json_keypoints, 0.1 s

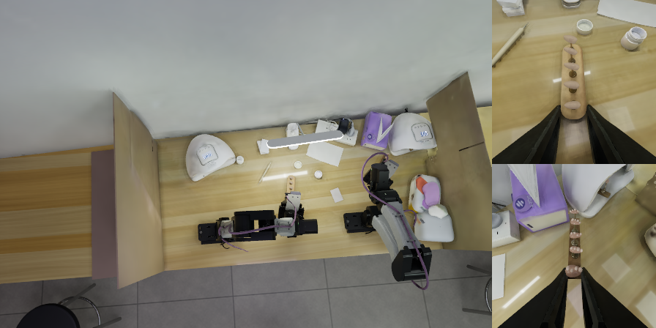R 195 -372 67, 52 -39 -76, -61 -79 -2, 18. L 102 8 19, 66 -14 -73, -17 -98 4, 35. Camera -39 212 1423, 22 -2 -97, -7 -100 0
{"right": {"points": [132.1, -324.9, 157.4, 206.6, -356.8, 66.9, 183.5, -386.8, 66.3]}, "left": {"points": [22.6, 24.7, 107.5, 97.7, -19.1, 20.3, 106.9, 34.7, 18.4]}}

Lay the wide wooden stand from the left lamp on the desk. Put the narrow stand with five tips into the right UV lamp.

{"right": {"points": [132.7, -360.5, 159.0, 205.6, -396.3, 69.9, 192.1, -415.6, 69.7]}, "left": {"points": [23.5, 31.5, 103.6, 101.3, -3.0, 16.2, 108.6, 39.8, 16.6]}}
